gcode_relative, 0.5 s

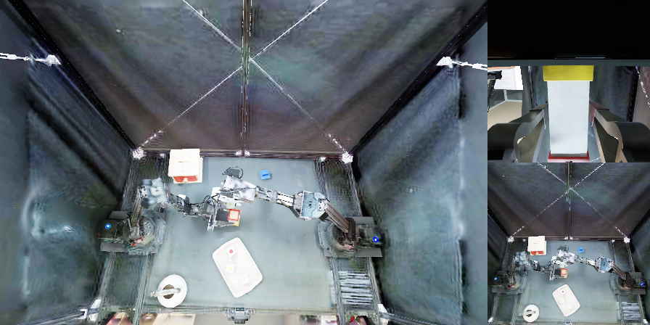R 103 50 173, -4 -1 -100, 13 99 -2, 36. L 67 46 60, -14 -99 -10, 99 -14 0, 43. Camera -175 8 1144, 44 -1 -90, 1 -100 2

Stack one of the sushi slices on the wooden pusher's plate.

T1 G91 G1 X-13.3 Y-4.1 Z-10.2 A0.1 B0.1 C-0.4 S0.0
T2 G91 G1 X0.0 Y0.0 Z0.0 A0.0 B0.0 C0.0 S0.0
